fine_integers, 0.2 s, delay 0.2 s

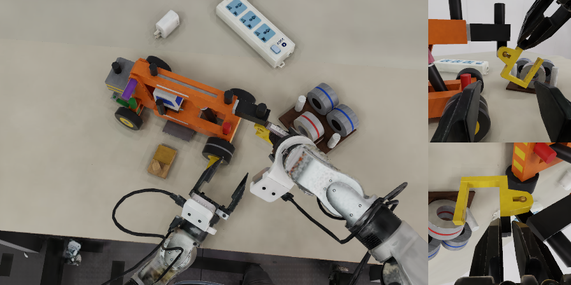R 367 -70 117, 61 29 -74, 20 85 49, 9. L 296 -3 83, 89 -41 17, -42 -91 -1, 48. Camera 60 -6 935, 32 5 -95, 15 -99 0
36743,-6951,11670,4720,24446,5693,883,29562,-312,8281,17890,-4009,21382,4755

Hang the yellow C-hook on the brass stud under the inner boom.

37806,-7181,11678,4542,24574,5836,0,29557,-309,8275,17894,-4011,21379,4804
